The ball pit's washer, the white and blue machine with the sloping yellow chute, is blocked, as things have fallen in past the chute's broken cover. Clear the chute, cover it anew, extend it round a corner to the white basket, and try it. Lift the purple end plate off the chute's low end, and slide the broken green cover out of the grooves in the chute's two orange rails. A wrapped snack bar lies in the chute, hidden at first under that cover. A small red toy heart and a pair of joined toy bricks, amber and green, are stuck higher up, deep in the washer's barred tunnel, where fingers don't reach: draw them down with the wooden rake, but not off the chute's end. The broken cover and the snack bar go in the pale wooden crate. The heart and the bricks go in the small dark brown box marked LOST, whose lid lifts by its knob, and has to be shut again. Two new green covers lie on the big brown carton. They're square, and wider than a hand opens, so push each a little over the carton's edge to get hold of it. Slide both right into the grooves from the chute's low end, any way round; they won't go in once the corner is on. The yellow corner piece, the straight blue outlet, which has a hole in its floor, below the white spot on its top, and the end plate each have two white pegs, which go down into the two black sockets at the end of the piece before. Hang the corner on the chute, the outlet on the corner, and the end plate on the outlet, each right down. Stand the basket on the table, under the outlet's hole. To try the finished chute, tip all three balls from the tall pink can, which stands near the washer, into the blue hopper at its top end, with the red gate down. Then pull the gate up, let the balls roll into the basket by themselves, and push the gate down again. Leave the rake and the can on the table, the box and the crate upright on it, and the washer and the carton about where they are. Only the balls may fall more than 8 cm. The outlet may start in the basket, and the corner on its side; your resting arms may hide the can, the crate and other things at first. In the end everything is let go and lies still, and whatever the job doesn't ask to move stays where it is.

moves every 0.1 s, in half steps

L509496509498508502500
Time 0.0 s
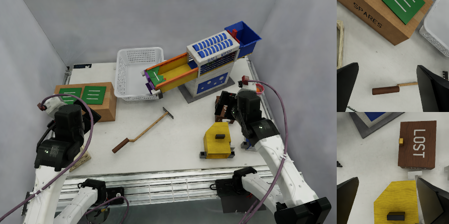C559 R562681363494554584598520494084 L419665341465552578576467556084

L519494519494516502500
L534486534492530503480
L547474545492542505480
L559462554494552506485
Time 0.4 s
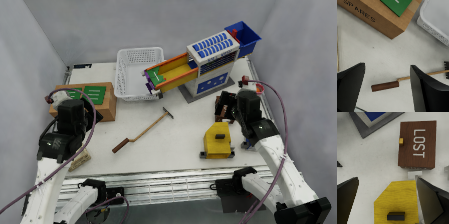C559 R562681363494554584598520494084 L424667346474558577582472549064

L561454556498556506500
L563452556502558506500
L560446558506560506500
L560448560510560507500
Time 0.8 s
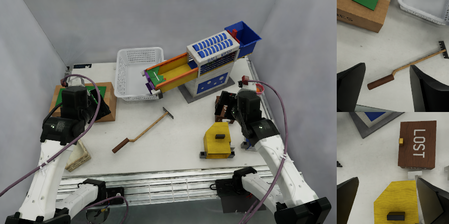C559 R562681363494554584598520494084 L433666353494563577593476527064

L560446562512560505500
L558446564516560505500
L556442564518558505500
L556442566520560505500
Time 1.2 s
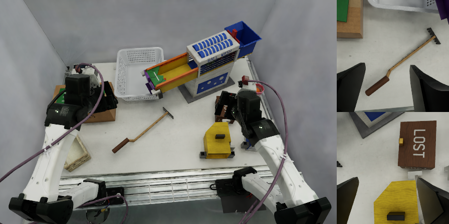C559 R562681363494554584598520494084 L442664361514565575597478502064

L556442564522560503500
L554442564524560504500
L554444562526560502500
L552444561530560500500
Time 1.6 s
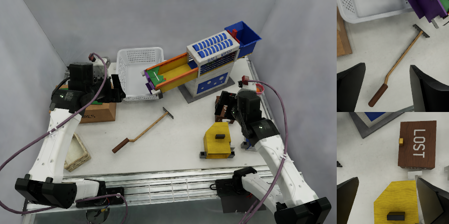C559 R562681363494554584598520494084 L450661369533563570594478475064

L552444561532560500500
L550446559534560498500
L550444559536560498500
L548444559536560496500
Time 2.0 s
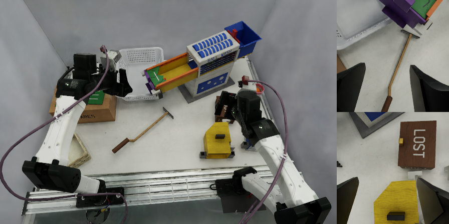C559 R562681363494554584598520494084 L457660376551558563584480450064

L546446557538558496500
L547448555540558495500
L545454553543558493500
L549460551543558491500
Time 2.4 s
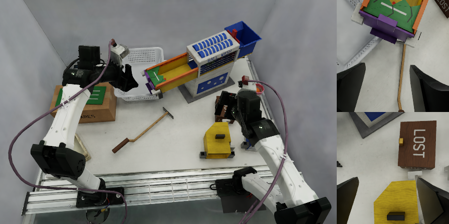C559 R562681363494554584598520494084 L464659384567551553568484429064

L549462551545556491500
L538464536539542492500
L534466530535534492500
L531468522531528492500
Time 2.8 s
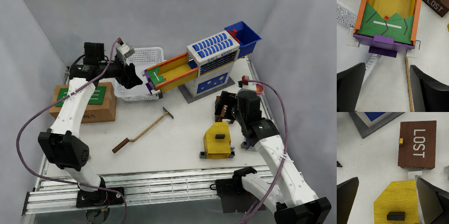C559 R562681363494554584598520494084 L469661389577545545554490417064

L531470522529526492500
L531476522527522492500
L527476520522520493500
L523476513520516493500
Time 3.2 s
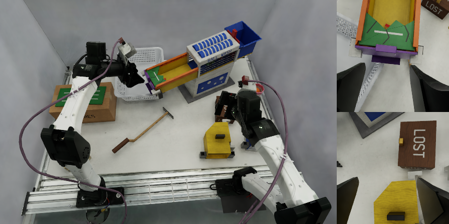C559 R562681363494554584598520494084 L471661392581541543549494413064

L523482509518514493500
L523484509516512495500
L524490508514512495500
L520496505510510495500
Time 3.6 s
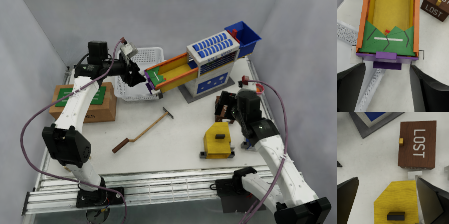C559 R562681363494554584598520494084 L473661393582538542547498412064

L516498503508508497500
L512498503506508496500
L510492503506508496500
L508492503506506496500
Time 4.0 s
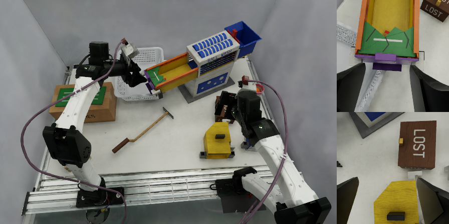C559 R562681363494554584598520494084 L474662394582538542546498411064

L508492503506506496500
L508490501508506497500
L508490501506506496500
L508490501506508496500
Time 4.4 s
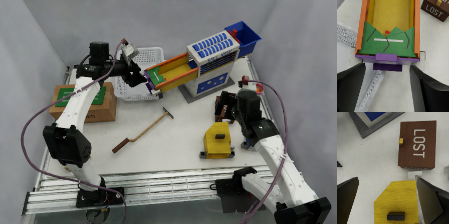C559 R562681363494554584598520494084 L474662394582538542546498411064

L508488499506508496500
L508488499506506496500
L508488499506506496500
L508488499506506496500
L508488499506506496500
L508488499506506496500
L508490499506506496500
L506492498504506498500
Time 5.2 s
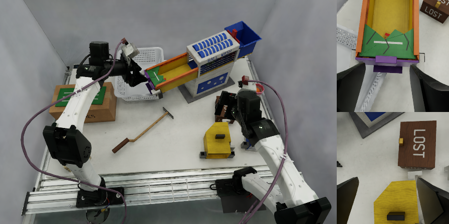C559 R562681363494554584598520494084 L474661394584536542545499411064

L504496498
L502496498
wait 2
L506510504
L511520509
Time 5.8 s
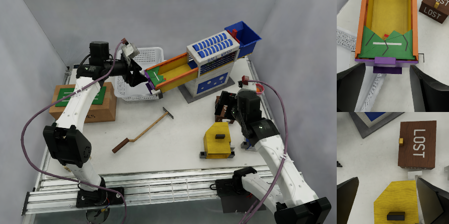C559 R562681363494554584598520494084 L475661394584535541544500410064

L513526513502502498500
L513532515
L511530515
L509524515
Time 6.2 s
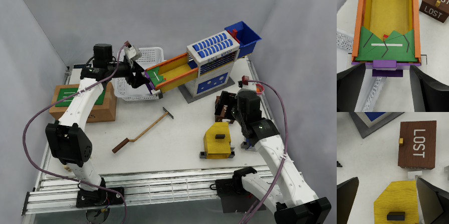C559 R562681363494554584598520494084 L477665395585535540542501409064

L509518513
L505514510
L505516510
L505520508
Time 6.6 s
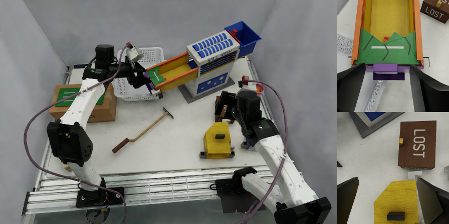C559 R562681363494554584598520494084 L478666396585534540542502409064

L505520508
L504518506
L499512508
L498510506496494500500
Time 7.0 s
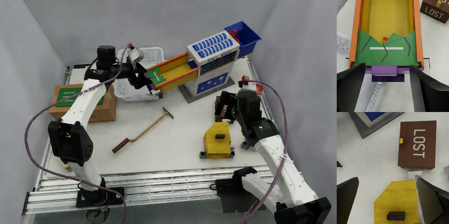C559 R562681363494554584598520494084 L479667396586534540541502409064

L498508506496494500500
L498510506496494500500
L498508506
L496508506
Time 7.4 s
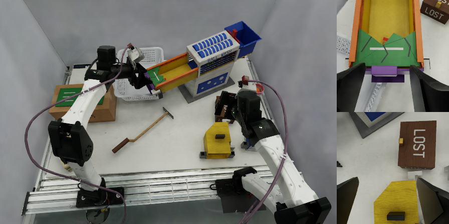C559 R562681363494554584598520494084 L479667396586533540541502409064

L496508504
L496508504
L496508504
L496506504
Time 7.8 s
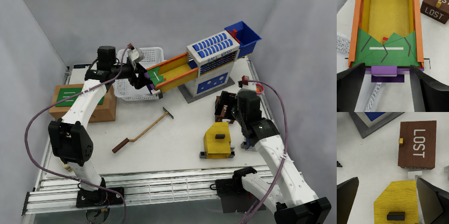C559 R562681363494554584598520494084 L479668396586533540542501409064

L496504504
L496504504
L496504504
L496504504
L496504504
L496504504
L496504504
L496504504
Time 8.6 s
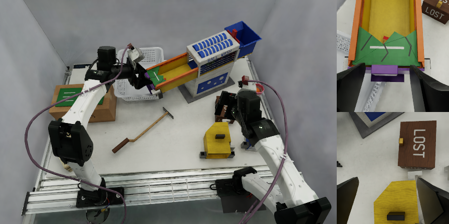C559 R562681363494554584598520494084 L479668396585534540543500410064

L498502504
hold
hold
hold
L500498500502502500495
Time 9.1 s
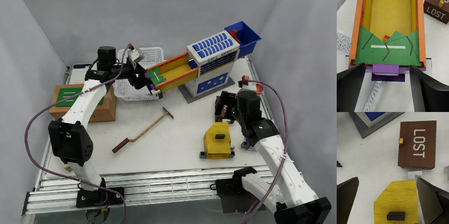C559 R562681363494554584598520494084 L479669397585534541544500410064

L500498500502502500495
L500498500500502500491
L500498500500502500491
L500498500502502500491
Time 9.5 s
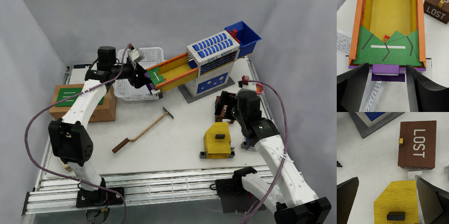C559 R562681363494554584598520494084 L479669397585534541544500410054

L500498500502502500491
L500498500500502500491
L500498500500502500491
L502498500502502500491
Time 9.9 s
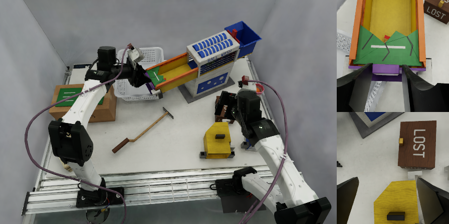C559 R562681363494554584598520494084 L479669397585534541544500410041

L502498500502502500491
L500498500502502500491
L500498500500502500491
L500498500500502500491
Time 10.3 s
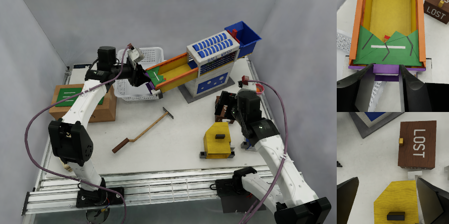C559 R562681363494554584598520494084 L479669397585534541544500410034

L502498500500502500495
L500492500502502500495
L500486500502502500495
L500482500502502500506
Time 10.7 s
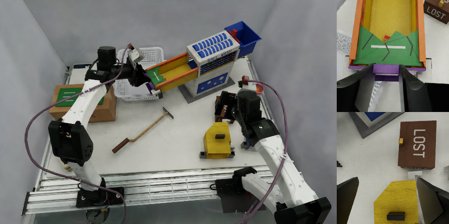C559 R562681363494554584598520494084 L479669397585534541544500410034

L502476500
L502470500
L502466502
L500464500
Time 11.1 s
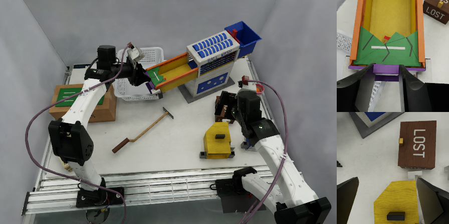C559 R562681363494554584598520494084 L479667397584535541544499410034

L500462500
L500464498
L500462498
L500462494506502498500
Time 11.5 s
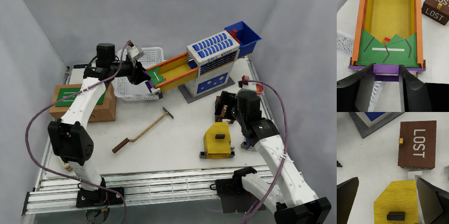C559 R562681363494554584598520494084 L479665397584535541544499410034

L500462494508502499500
L501460492508502499500
L501456490510502499500
L499452488510502499500
L499446486512502499500
L499442484514502497500
L499438484514502497500
L499432480516502497500
L497428478516502497500
L497424478518502497500
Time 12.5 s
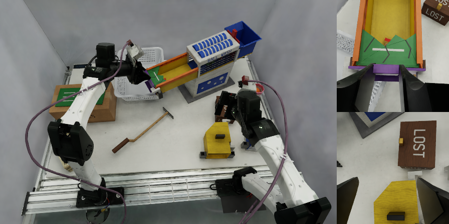C559 R562681363494554584598520494084 L479664397584535541544500410034

L498420476518502497500
L498420474518502495500
L498420474518502495500
L498418472518504495500
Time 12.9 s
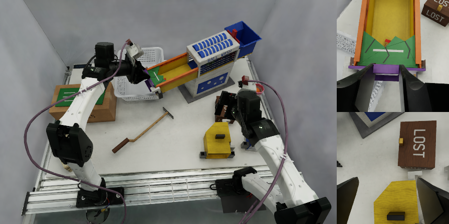C559 R562681363494554584598520494084 L478662396584534542545502411034

L498418472518504495500
L500424474516504495500
L502430476514504495500
L502434476514504495500
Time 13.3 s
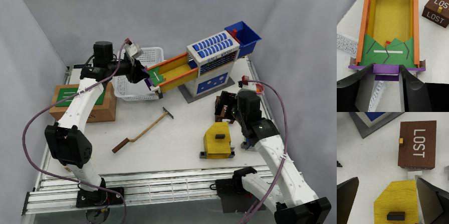C559 R562681363494554584598520494084 L478660395584533543545503411034

L501436478514504495500
L501436478514504495500
L501438478512504495500
L501440478512504495500
L501440480512504497500
L501440480512506497500
L501440480512504497500
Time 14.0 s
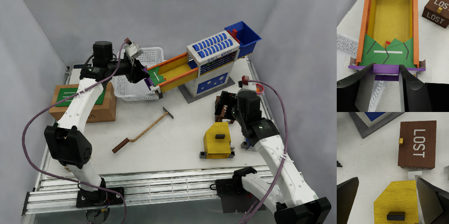C559 R562681363494554584598520494084 L478660395584533544545504411034

L501442480512504497500
L501444480512504495500
L501444480512504495500
L501444480512506497500
L501444480512504497500
L501444480512504495500
L501444480512504495500
L501444480512504497500
L501444480512506497500
L501444480512506495500
L501444480512504495500
L501444480512506497500
L503444480514506497500
L501444480512506497500
L501444480512506495500
L501442480512504495500
L503444480512506495500
L503444478512506497500
L501444480512506497500
L501444480512506497500
L501444480512506495500
L501444480512506495500
L503444480512506497500
L503444478512506497500
L503444478512506495500
L501444480512504495500
L501444480512504497500
L503444480512506497500
L501444480512506497500
L501444480512504495500
L501442480512504495500
L501444480512506497500
L501444480512506497500
L501444480512504497500
L501444480512506495500
L501444480512506495500
L501444480512504497500
L503444478512506497500
L503444480512506497500
L501444480512504495500
L501444480514504495500
L501444480512506497500
L501444480512504497500
L501444480512504497500
L501444480512506497500
L501444480512506497500
L501444480512504497500
L501444480512504495500
L501444480512504495500
L501444480512506497500
L501444480512506497500
L501444480512506497500
L501444480512506497500
L501444480512506495500
